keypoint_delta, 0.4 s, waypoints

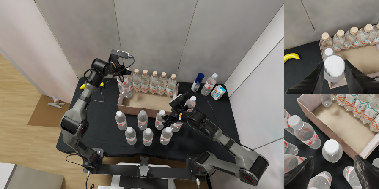R 140 800 371, -39 79 48, 79 1 62, 63. L -121 672 577, 21 77 60, 94 0 -33, 32. Camera 1057, 0 85 53, 100 0 0

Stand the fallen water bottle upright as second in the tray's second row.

R498499502504499505496497500 L580575511477479532537479511
